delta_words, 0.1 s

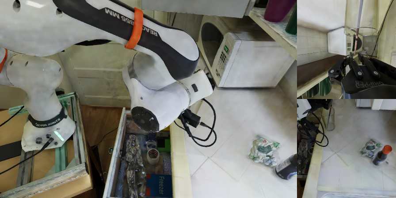R 193 348 476, 59 23 78, -80 -1 60, 25. Camera 555, 0 70 71, 100 0 0

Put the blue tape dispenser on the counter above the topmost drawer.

R right 0 tipaway 0 open 41
